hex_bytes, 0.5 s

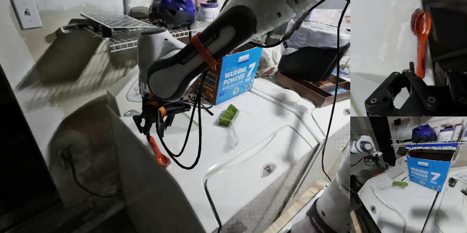R -55 478 563, 0 100 -1, -91 0 -41, 42. Camera 539, 2 57 82, 100 -3 0

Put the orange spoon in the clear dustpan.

8198009938017F580181F
